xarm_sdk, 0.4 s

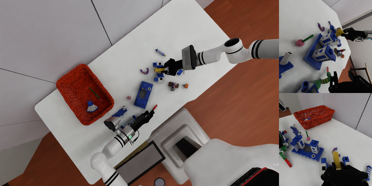R 457 -143 90, 39 58 -72, 83 -56 0, 17. L 322 64 95, 5 -86 -50, -30 -49 82, 38. Camera 381 80 825, 8 -6 -100, -61 -79 0
right.set_servo_cartesian([457.1, -142.8, 89.7, 179.8, -44.2, 56.0])
right.set_gripper_position(237)
left.set_servo_cartesian([322.2, 64.0, 95.0, 121.5, -16.4, -6.7])
left.set_gripper_position(528)

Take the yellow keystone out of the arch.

right.set_servo_cartesian([460.9, -145.1, 108.8, 179.1, -44.2, 56.1])
right.set_gripper_position(0)
left.set_servo_cartesian([322.2, 63.8, 95.1, 121.5, -16.4, -6.6])
left.set_gripper_position(539)
